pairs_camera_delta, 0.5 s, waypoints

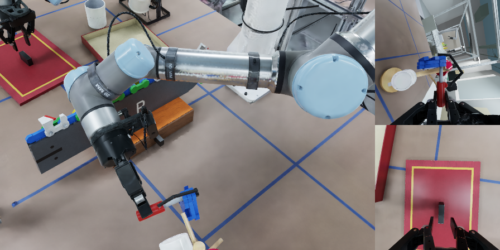R -593 -286 1289, -7 66 75, -68 52 -52, 45. L -78 161 678, 48 82 -31, 0 -35 -94, 20. Camera 904, 7 -66 -75

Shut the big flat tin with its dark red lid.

R: grip=-1 | L: position x=+9 y=+17 z=-3 rotation rx=-0.4 ry=-2.5 rz=-1.9 grip=-20
